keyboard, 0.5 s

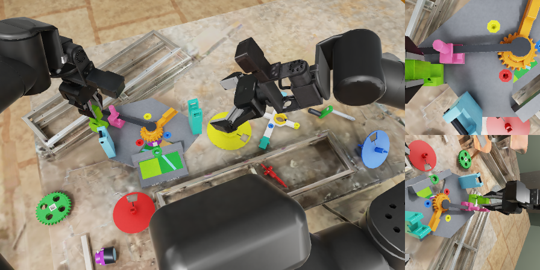R 24 550 410, -80 57 18, 22 0 98, 106. L -292 648 472, 1 100 1, -38 1 -93, 24. Camera 877, 0 86 52, 100 0 0

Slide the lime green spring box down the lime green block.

L> f10 s1 x24
